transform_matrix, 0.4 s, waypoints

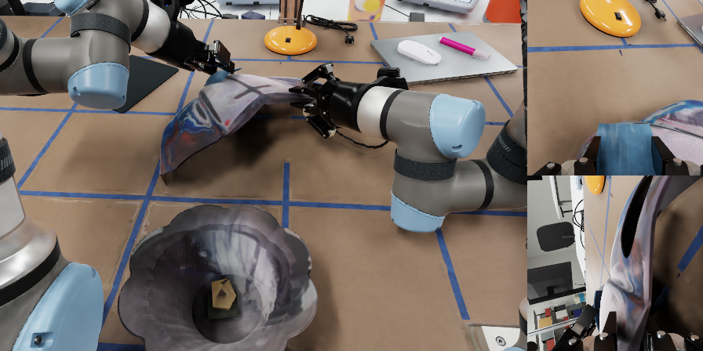R 507 -14 87, 67 66 -34, -33 -15 -93, 22. L 598 142 86, 50 -53 -68, -38 -84 38, 44. Camera -68 11 481, 68 5 -73, 6 -100 -1
right matrix: 0.664 -0.329 0.672 0.507 -0.739 -0.150 0.657 -0.014 -0.115 -0.932 -0.343 0.087; gripper: 0.022
left matrix: 0.775 -0.381 0.504 0.598 -0.070 -0.845 -0.530 0.142 0.628 0.375 -0.681 0.086; gripper: 0.044

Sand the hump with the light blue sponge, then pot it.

right matrix: 0.662 -0.337 0.669 0.506 -0.740 -0.153 0.655 -0.015 -0.118 -0.929 -0.351 0.084; gripper: 0.000
left matrix: 0.810 -0.358 0.464 0.606 -0.045 -0.827 -0.560 0.149 0.584 0.433 -0.686 0.079; gripper: 0.005
